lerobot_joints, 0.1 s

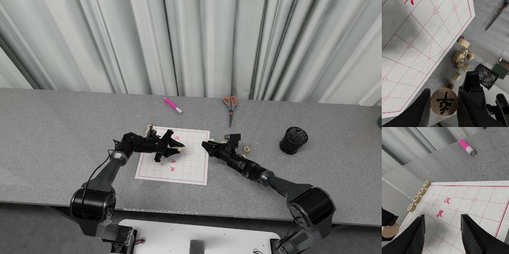R joints 33 97 -47 -34 -35 64, 359 -1 92, 59 77 -25, 49 -58 -65, 36. L joints -5 87 -57 -64 55 -14, 329 121 98, 27 -76 -59, 55 -38 74, 25. Camera -116 43 905, 56 3 -82, 6 -100 0
{"right_j1.pos": 32.7, "right_j2.pos": 96.5, "right_j3.pos": -47.2, "right_j4.pos": -34.4, "right_j5.pos": -34.9, "right_j6.pos": 63.9, "right_grip.pos": 36, "left_j1.pos": -4.7, "left_j2.pos": 86.8, "left_j3.pos": -56.8, "left_j4.pos": -64.1, "left_j5.pos": 55.1, "left_j6.pos": -14.2, "left_grip.pos": 25}

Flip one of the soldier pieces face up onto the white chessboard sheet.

{"right_j1.pos": 32.4, "right_j2.pos": 94.8, "right_j3.pos": -50.4, "right_j4.pos": -30.9, "right_j5.pos": -21.4, "right_j6.pos": 59.0, "right_grip.pos": 36, "left_j1.pos": -2.4, "left_j2.pos": 85.4, "left_j3.pos": -55.3, "left_j4.pos": -56.7, "left_j5.pos": 50.4, "left_j6.pos": -6.3, "left_grip.pos": 18}
